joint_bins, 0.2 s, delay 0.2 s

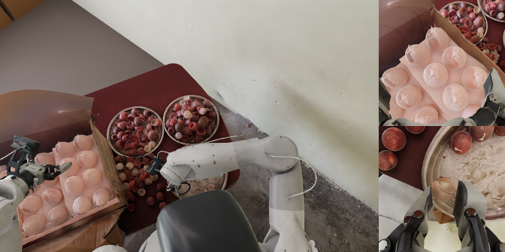R joints 17 -84 -22 -102 31 37 63, 295 49 83, 2 4 -100, 78 -63 -1, 28. L joints 128 -29 -162 -118 -7 -19 -76, 360 439 342, 75 -30 -58, -39 -92 -2, 126. Camera 43 17 1169, 42 -3 -91, -9 -100 -1

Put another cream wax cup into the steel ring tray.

132 140 121 110 120 116 128 0 128 128 128 128 128 128 128 255
